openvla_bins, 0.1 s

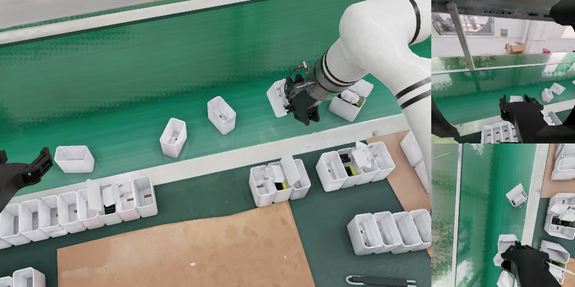R 139 -64 732, -15 19 97, 37 92 -12, 2. L -296 21 611, -4 -44 90, 100 -7 1, 62. Camera 706, 0 -48 -87

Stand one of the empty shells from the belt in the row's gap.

136 144 118 114 135 132 0 128 128 128 128 128 128 255
